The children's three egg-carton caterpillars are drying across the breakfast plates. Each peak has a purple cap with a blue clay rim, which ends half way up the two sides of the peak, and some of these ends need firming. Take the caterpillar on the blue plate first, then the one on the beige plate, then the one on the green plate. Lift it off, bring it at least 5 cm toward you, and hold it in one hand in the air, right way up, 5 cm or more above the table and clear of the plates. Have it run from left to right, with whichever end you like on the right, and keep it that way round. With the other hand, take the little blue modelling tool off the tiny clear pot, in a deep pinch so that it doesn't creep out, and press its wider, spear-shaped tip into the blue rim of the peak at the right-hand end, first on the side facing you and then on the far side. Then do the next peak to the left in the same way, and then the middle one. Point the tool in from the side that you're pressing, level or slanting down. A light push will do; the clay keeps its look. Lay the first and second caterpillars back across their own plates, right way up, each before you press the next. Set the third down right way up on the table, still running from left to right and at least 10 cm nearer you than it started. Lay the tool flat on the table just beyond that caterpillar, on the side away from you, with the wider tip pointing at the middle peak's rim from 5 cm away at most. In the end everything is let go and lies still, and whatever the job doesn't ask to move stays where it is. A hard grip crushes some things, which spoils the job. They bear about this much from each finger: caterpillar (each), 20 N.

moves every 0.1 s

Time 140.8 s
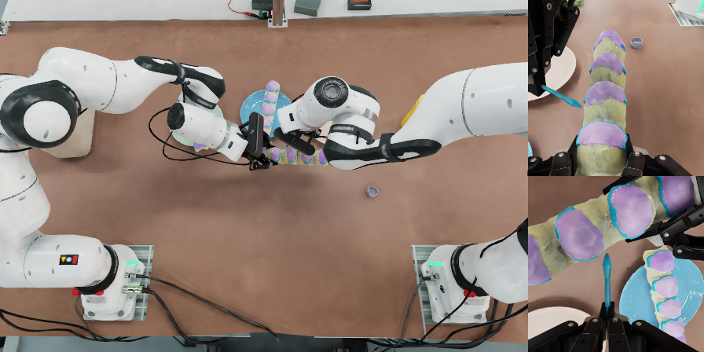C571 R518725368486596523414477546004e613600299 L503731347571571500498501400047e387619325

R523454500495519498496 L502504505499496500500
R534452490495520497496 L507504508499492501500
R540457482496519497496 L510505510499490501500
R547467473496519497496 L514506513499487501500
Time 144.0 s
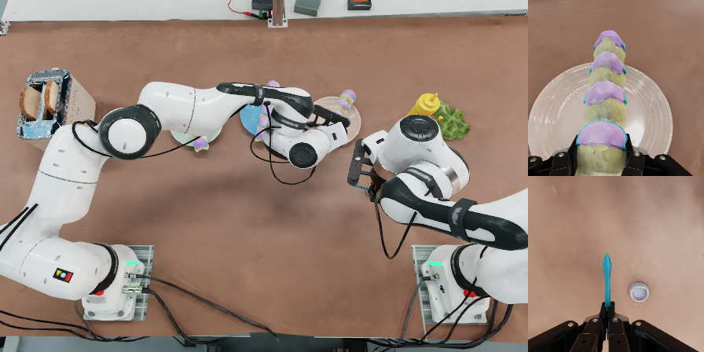C571 R574725316503600492531506595004e634589246 L550746380534573559588498452047e417655331

R507491497497510503496 L500511510504499500500
R506491497497509503496 L500510510504499500500
R506491497497509503496 L501510510504499500500
R505491497497508503496 L501510509505499500500
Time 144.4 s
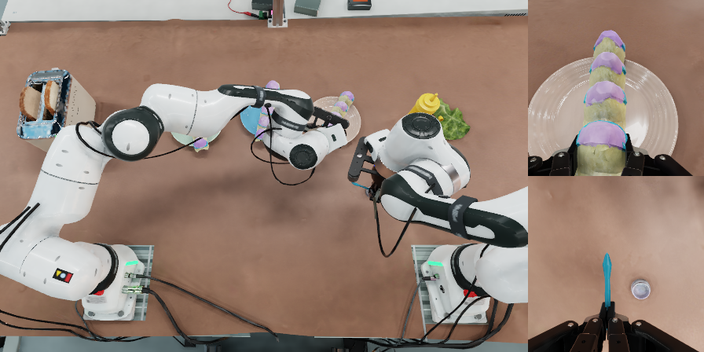C571 R574725316502600491538508592004e634589246 L550749380533573559588498453047e418656331

R505491497497508503496 L501509509505499500500
R504491497497506503496 L501507508505500500500
R504491497498504503496 L501503509504500500500
R504490497498503503496 L501502509504500499500
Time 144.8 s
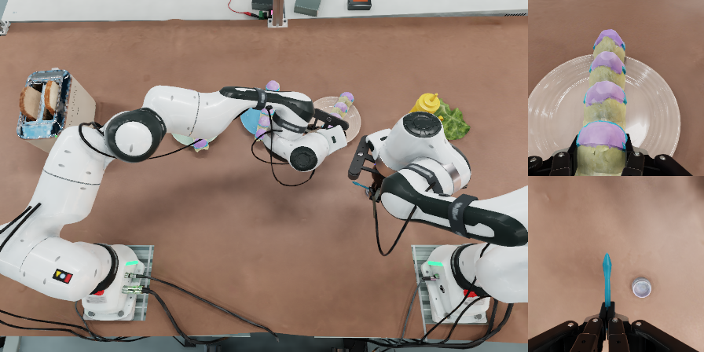C571 R574725316502600490541508591004e634589246 L550751380533573560588499453047e419657330

R504491497498503503496 L501501509504500499500
R504491497498502503496 L501501508504500499500
R504491498499501503496 L501501508504500499500
R503492499 L500502507
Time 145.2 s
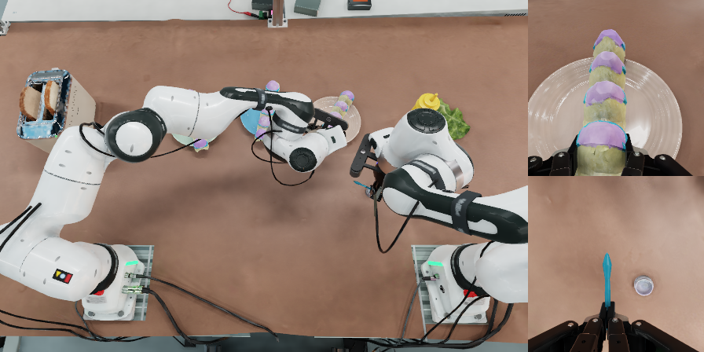C571 R575724316500599488544511589004e635589245 L550751381534571561588499452047e419658330

R502494498 L500502505
R502498498 L500501503
R502501497
R502504497
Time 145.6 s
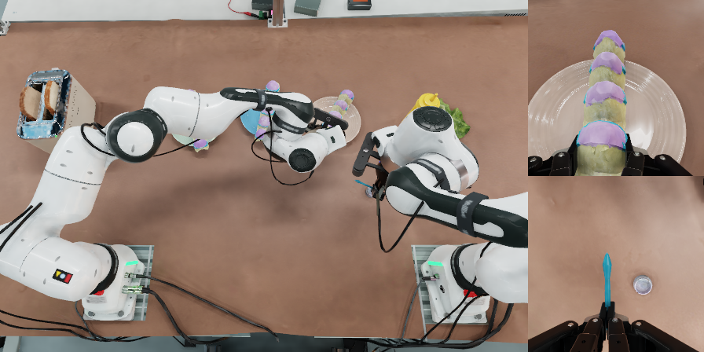C571 R575722316499599489543511590004e636590243 L550751383534570562588499452047e419659331

R501504498
R500503499
R499502501
R498501502
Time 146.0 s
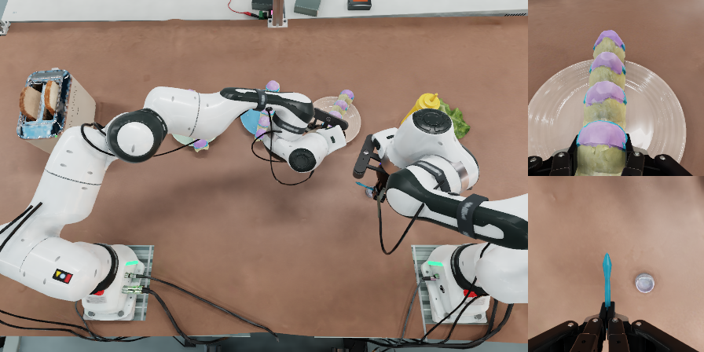C571 R576723315499599488543511590004e636590243 L550751383534570562588499452047e419659331

R498501502
R498501502
hold
hold
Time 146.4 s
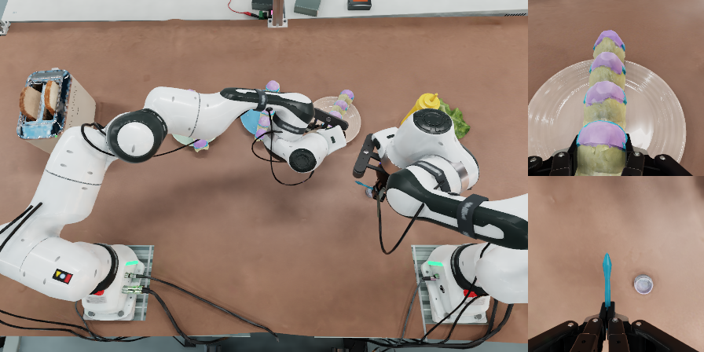C571 R575722315499599489543510590004e636590243 L550751382534570562588500453047e419659330

hold
hold
R500501500499503499496 L500499500500500501540
R499501500498506499496 L500499500500500501540
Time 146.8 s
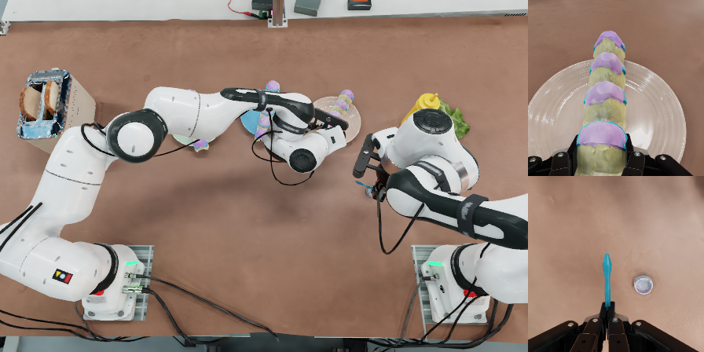C571 R575722315499599489543511590004e636590243 L550751383534570563588500453055e419659330

R499501500497509499496 L500499500500500501540
R500501500497511499496 L499500499499500500526
R500501500496511499496 L499487499499500500513
R501501500496512499496 L499473499
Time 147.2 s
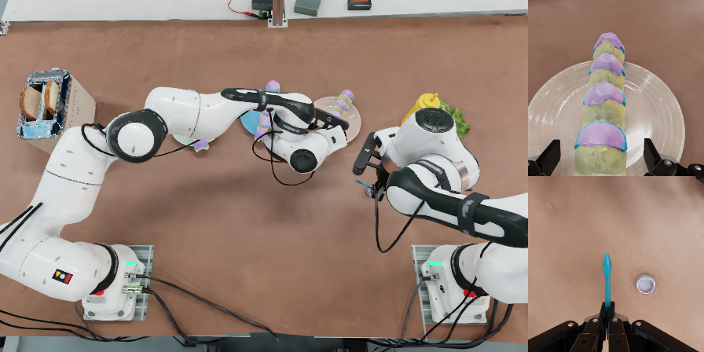C571 R575722315497599488550512586004e636590243 L551750382534570563588500453088e419658330

R502501500496511499496 L498460500
R502502500496510498496 L495450500
R502502500496510498496 L491446500
R502501500495510498496 L474453498499498504500
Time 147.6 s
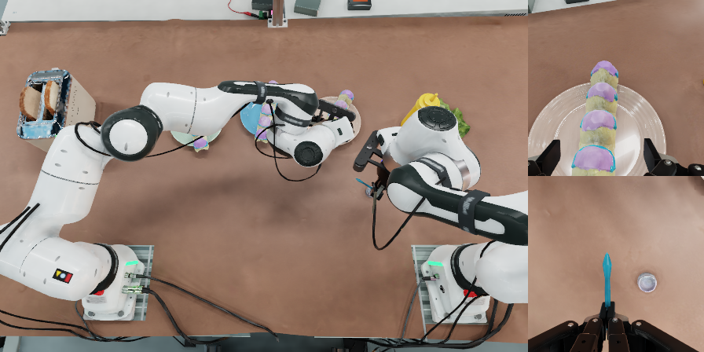C571 R575722315495599487556513582004e636590243 L554737384535569563589497455088e418654330

R502501500495510498496 L458462495499496504500
R502501500495509498496 L449473493499495505500
R501501500495509498496 L440485491498493504500
R501501500495509498496 L434494491497491504500
